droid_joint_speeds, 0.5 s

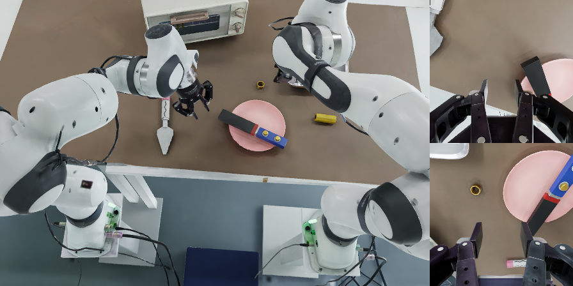R joints -1 -25 25 -135 19 118 108, 402 -171 207, 6 16 -98, -100 7 -5, 49. L joints -8 -19 -38 -143 -39 128 -54, 302 61 105, -13 -30 -94, 62 -77 16, 42. Camera -223 -1 1111, 38 1 -92, 7 -100 2

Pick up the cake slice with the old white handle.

[-0.17, -0.04, 0.13, 0.00, 0.12, -0.02, 0.79, 0.44, 0.00, -0.18, 0.05, -0.15, 0.22, -0.03, 0.29, 0.52]
